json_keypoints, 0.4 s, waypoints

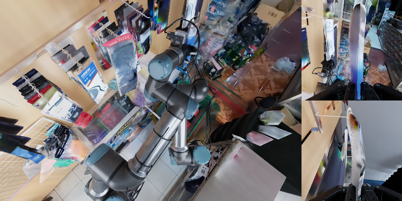R 839 -695 394, 30 -68 67, -94 -33 8, 8. L 492 -400 671, 39 -78 -49, -83 -53 18, 7. Camera 139 -9 1252, 31 -16 -94, -47 -88 0
{"right": {"points": [803.7, -613.1, 312.8, 852.2, -690.0, 392.4, 826.1, -699.0, 394.7]}, "left": {"points": [445.1, -306.9, 729.7, 481.1, -407.7, 673.7, 503.7, -393.2, 668.8]}}

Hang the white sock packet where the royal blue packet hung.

{"right": {"points": [764.5, -627.9, 329.0, 809.1, -706.1, 409.0, 790.3, -712.6, 410.6]}, "left": {"points": [445.0, -307.0, 730.1, 483.9, -405.9, 673.4, 500.8, -395.1, 669.7]}}
